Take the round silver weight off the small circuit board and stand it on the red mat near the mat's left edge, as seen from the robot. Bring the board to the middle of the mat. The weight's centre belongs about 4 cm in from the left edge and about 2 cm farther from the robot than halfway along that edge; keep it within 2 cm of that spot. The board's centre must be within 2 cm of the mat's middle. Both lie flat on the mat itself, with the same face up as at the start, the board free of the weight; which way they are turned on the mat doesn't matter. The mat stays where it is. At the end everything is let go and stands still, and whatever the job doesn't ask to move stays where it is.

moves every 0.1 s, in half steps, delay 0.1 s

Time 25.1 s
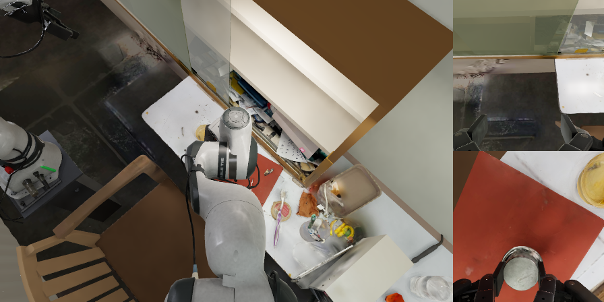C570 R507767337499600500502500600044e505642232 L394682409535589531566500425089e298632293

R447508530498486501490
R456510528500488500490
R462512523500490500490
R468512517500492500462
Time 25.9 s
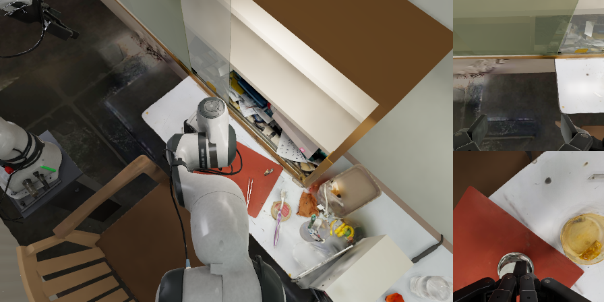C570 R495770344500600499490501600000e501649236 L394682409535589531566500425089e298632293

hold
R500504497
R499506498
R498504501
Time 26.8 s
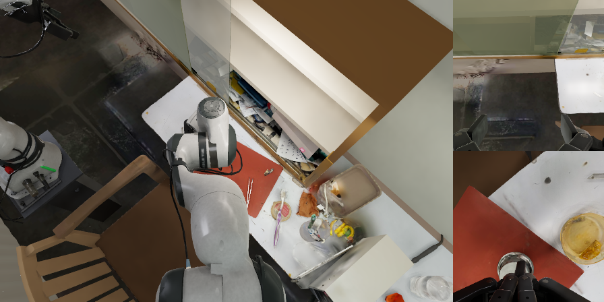C570 R495769344499600500490500600000e501648236 L394682409535589531566500425089e298632293

R514500492500500500540
R517500490500500500540
R514498489500500500540
R510498490500500500540
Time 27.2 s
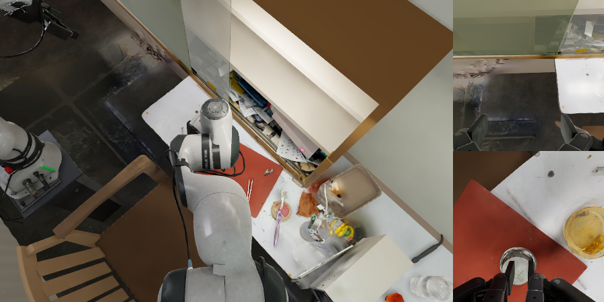C570 R498770343499600500490500600029e502648236 L394682409535589531566500425089e298632293

R513498490498500501533
R513498490498500501523
R505498494500500500515
R496498495500500500506
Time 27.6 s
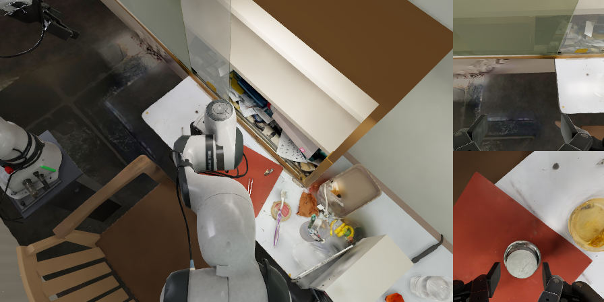C570 R500770342499600499490501600059e503647236 L394682409535589531566500425089e298632293

hold
hold
hold
hold
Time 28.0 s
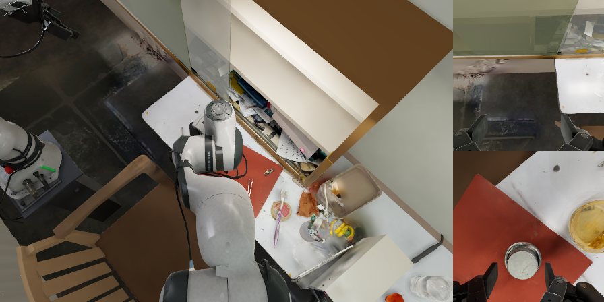C570 R500770342499600499490501600062e503647235 L394682409535589531566500425089e298632293

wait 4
R501516502
R502528503
R504526505
R502518506
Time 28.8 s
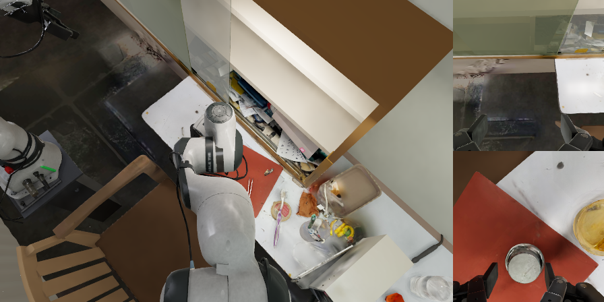C570 R500774341499600499490501600062e503648236 L394682409535589531566500425089e298632293

R501512504
R501512504
R501510504
R501502504
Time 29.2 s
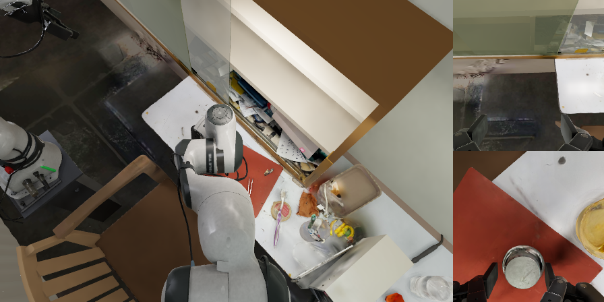C570 R500775341499600499490501600062e503650237 L394682409535589531566500425089e298632293

R500500503500500500460
R500502503500500500460
R500502503500500500460
R500502503500500500460
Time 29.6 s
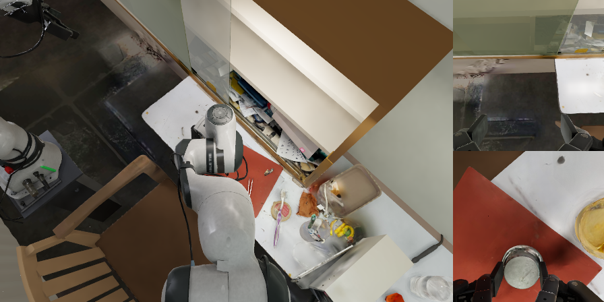C570 R500775342499600499490501600044e503650237 L394682409535589531566500425089e298632293

R500502503500500500460
R500502503500500500460
R497490502500500500460
R494478505
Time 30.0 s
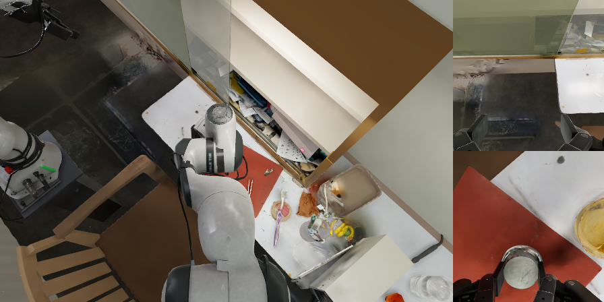C570 R500775342499600499490501600044e503650237 L394682409535589531566500425089e298632293

R495478504
R499486498
R502498496
hold
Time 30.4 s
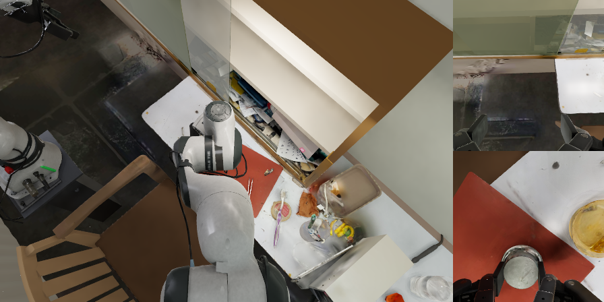C570 R499773342499600499490501600044e503649237 L394682409535589531566500425089e298632293

R502496499
R500494500
hold
hold
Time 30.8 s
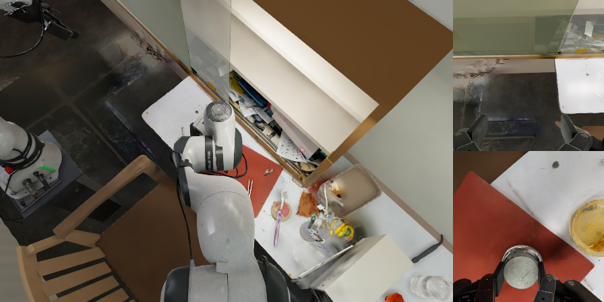C570 R500773342499600499491501600044e503649237 L394682409535589531566500425089e298632293

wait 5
R491502504500496500490
R483502510500492500490
R482502513500494500490
R488506511500496500490
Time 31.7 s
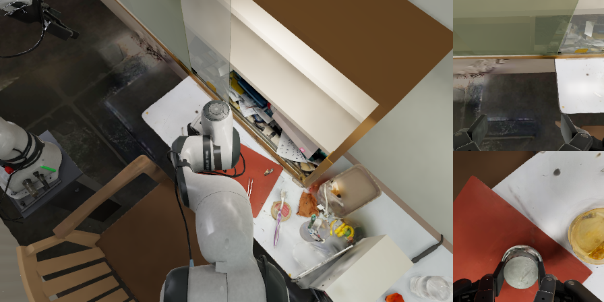C570 R497773343499600499487501599044e503650237 L394682409535589531566500425089e298632293

R493510508500496500490
R493514508502496499490
R493512508
R496510505
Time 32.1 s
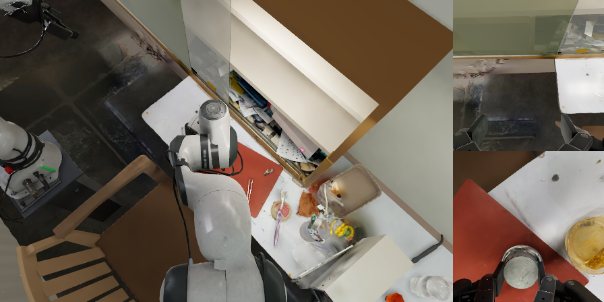C570 R495775344499600499484501599044e502652238 L394682409535589531566500425089e298632293

R500508503
R501504504
R501504504
R501502504
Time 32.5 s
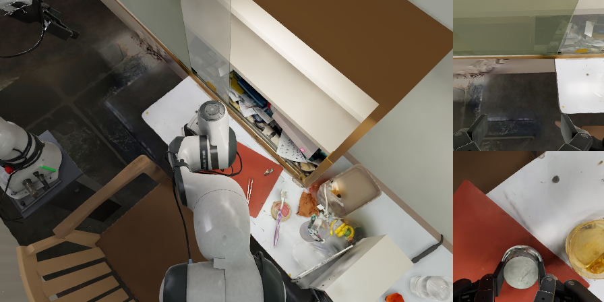C570 R495775344499600499484501599044e502652238 L394682409535589531566500425089e298632293

R502502503
R501502504
R501502504
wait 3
R501502502500498500514
R501500502500498500514
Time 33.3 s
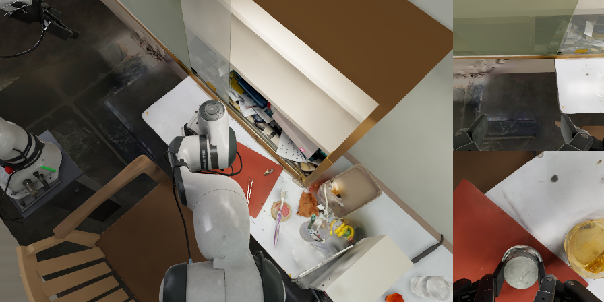C570 R495775345500600499484501599044e502653239 L394682409535589531566500425089e298632293

R501500502500500500514
R500498497498500501508
R504476495498496501500
R510452493498494501500
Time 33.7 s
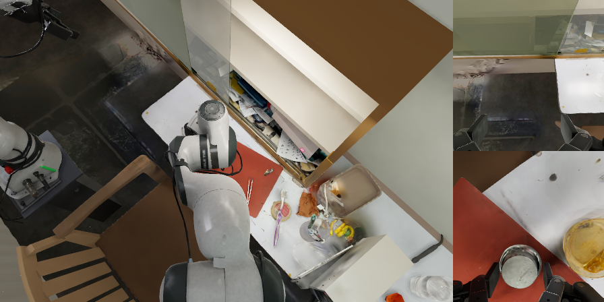C570 R496775345500600499483500599058e503652238 L394682409535589531566500425089e298632293

R537456482498490501474
R558478471498486501474
R564500472500486500477
R558498477501486502487
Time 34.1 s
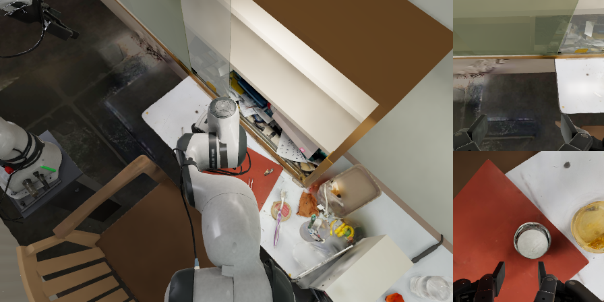C570 R506769342500600499475501597036e507647235 L394682409535589531566500425089e298632293

R554492475500486500500
R561494474498488501500
R565498473498486501500
R564498475500484503500
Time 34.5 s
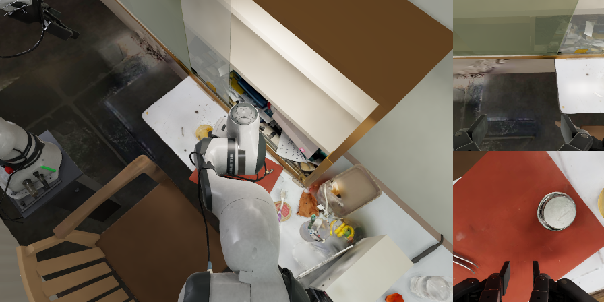C570 R519768338500600499465501594032e513644232 L394682409535589531566500425089e298632293

R561496474501486502500
R556496475501488502500
R546496478500488500500
R538498481500490500500
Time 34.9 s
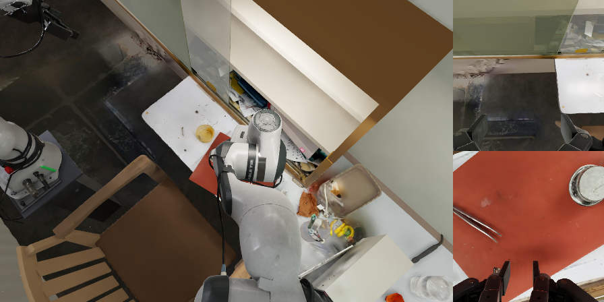C570 R532768333500600499457501590032e518642230 L394682409535589531566500425089e298632293

R531498484500492500500
R520498487498494501500
R514496489498496501500
R513496490500496500500
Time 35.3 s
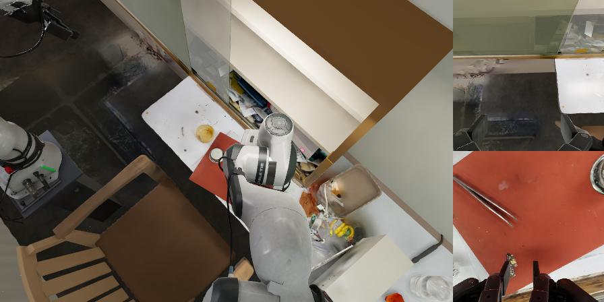C570 R537768331500600499453501588032e521641229 L394682409535589531566500425089e298632293

R514496492500496500500
R513498490500496500500
R511498492
R511498492500496503500
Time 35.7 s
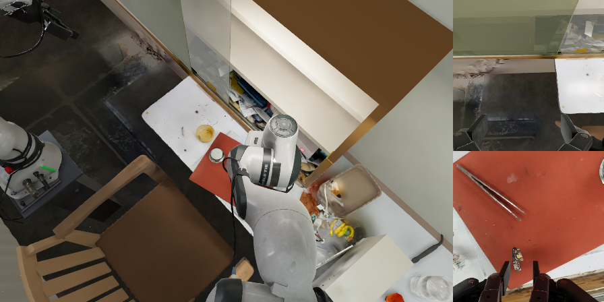C570 R540768330500600499451501587032e522641228 L394682409535589531566500425089e298632293

R511498492
R505498494
R496498495
R492498496
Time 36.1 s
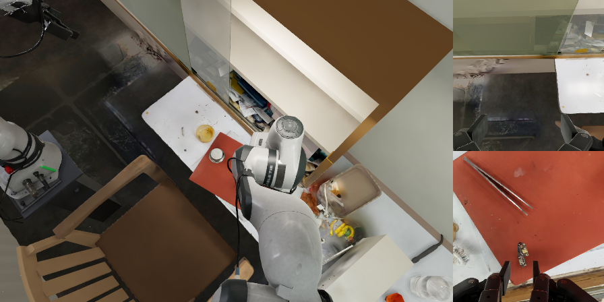C570 R542768330499600499450500587032e523641228 L394682409535589531566500425089e298632293

R496498495
R499498496
R499498496
hold
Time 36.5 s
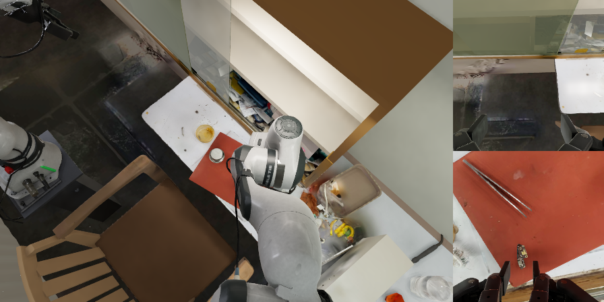C570 R542768329499600499450501587032e523640227 L394682409535589531566500425089e298632293

hold
hold
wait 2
R500516500
R500530500
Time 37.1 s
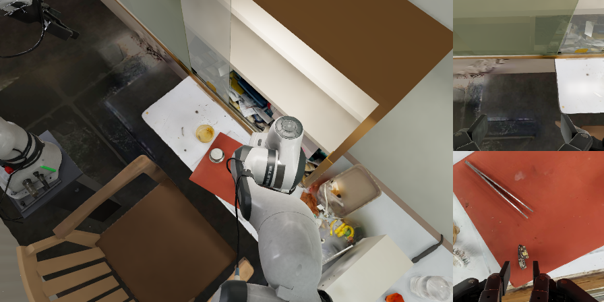C570 R542768329499600499450501587032e523641228 L394682409535589531566500425089e298632293

R500532503
R502524503
R504514502
R504516502
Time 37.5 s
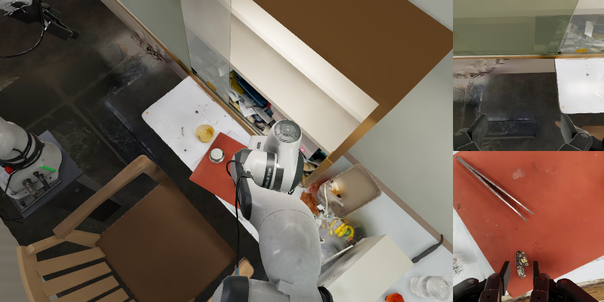C570 R541773329499600499450500587032e524643229 L394682409535589531566500425089e298632293

R502520503
R502516503
R502512503
R502508503
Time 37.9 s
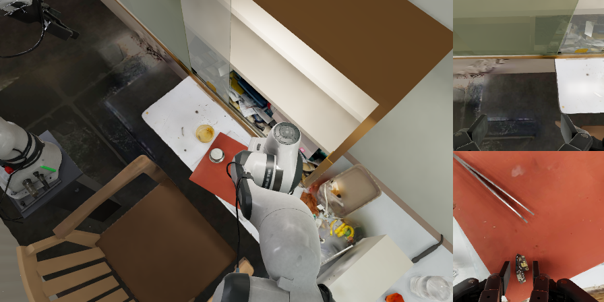C570 R541776329498600499450500587032e524645230 L394682409535589531566500425089e298632293

R502508503
R504506502
R504506502
R502506503
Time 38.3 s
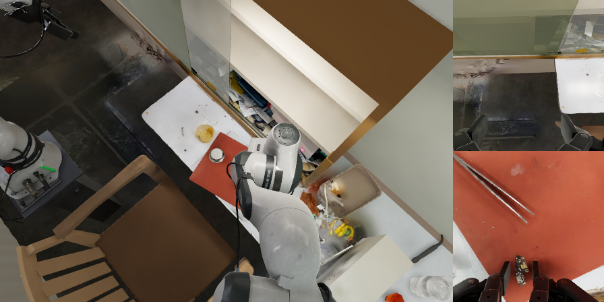C570 R541777329498600499450500587032e524645230 L394682409535589531566500425089e298632293

R502504503
R502504503
R502504503
R502504503
R502504503
R502504503
R502504503
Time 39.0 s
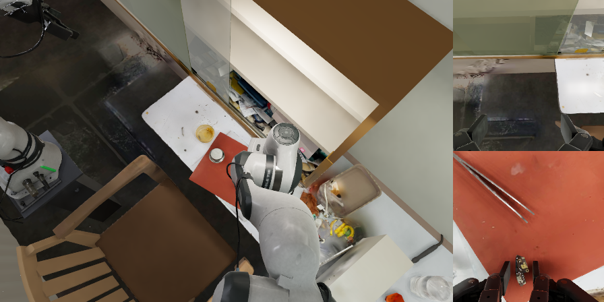C570 R541777329499600499450501587032e524645230 L394682409535589531566500425089e298632293

R502504503
R502504503
R502504503
R502504503
R502504503
R502504503
R502502503
R502502503
R502502503502498499468
R501502502502498499468
R500502503502500499471
R498504501500500500480
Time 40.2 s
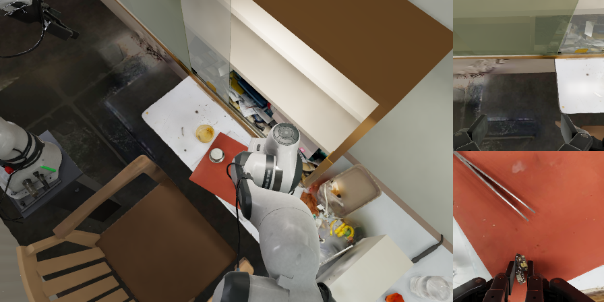C570 R542777329500600499450501586016e524645230 L394682409535589531566500425089e298632293

R495504504500500500484
R495504504500500500484
R495490504500500500484
R492476503
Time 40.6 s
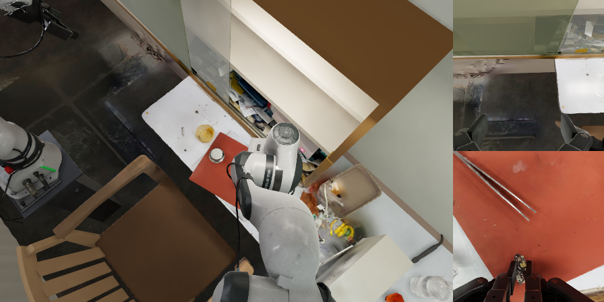C570 R542777329500600499450501586016e524645230 L394682409535589531566500425089e298632293

R494464499
R497458492
R497476492
R497492492
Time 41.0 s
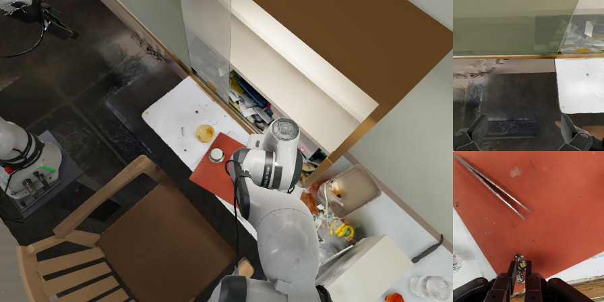C570 R541771330500600499450501586016e523643229 L394682409535589531566500425089e298632293

R500500493
R499498496
R499496496
R499496496
R500496497
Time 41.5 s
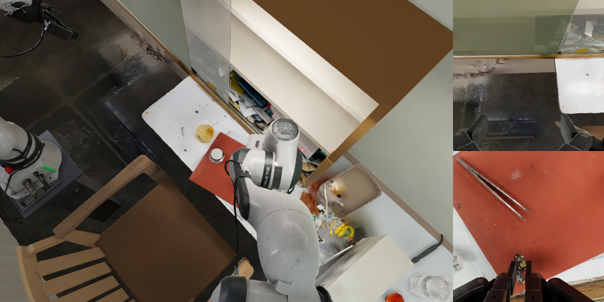C570 R541771329500600499450501586016e523642229 L394682409535589531566500425089e298632293

R500496497
hold
hold
hold
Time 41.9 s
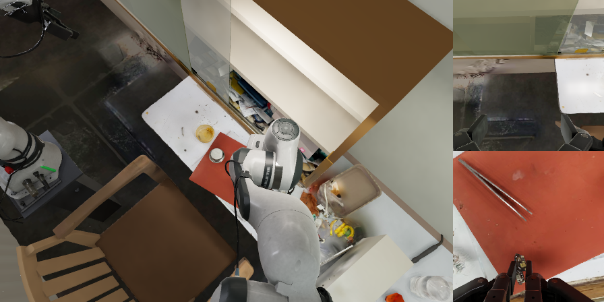C570 R541771329500600499450501586016e522641228 L394682409535589531566500425089e298632293

R476500498
R453500498
R433498498
R432498499
R440500497
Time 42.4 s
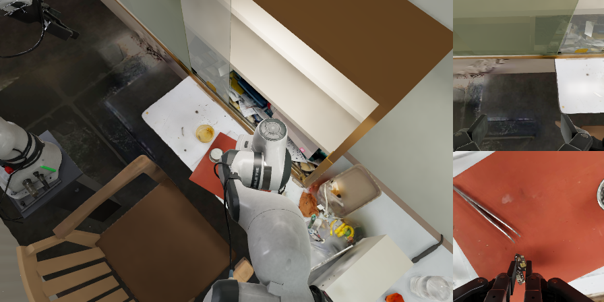C570 R529771329499600498449501586016e519640228 L394682409535589531566500425089e298632293

R445502497
R450504497
R456504498
R466504501
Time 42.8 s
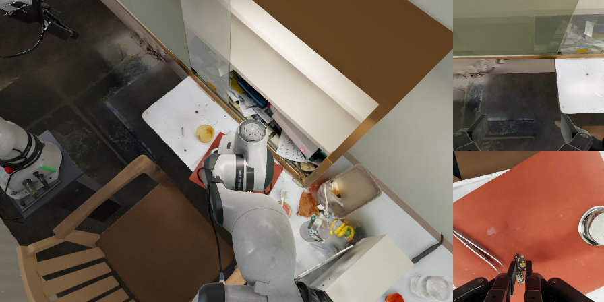C570 R517771328499600498449501586016e515639228 L394682409535589531566500425089e298632293

R480502500
R490510500
R496516501
R497520502
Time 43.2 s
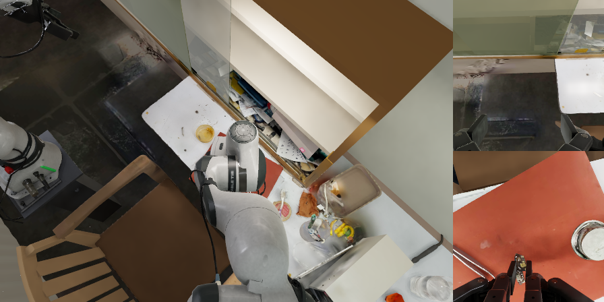C570 R514773327499600498450501586016e514639229 L394682409535589531566500425089e298632293

R498518504
R498514504
R498514504
R498510504
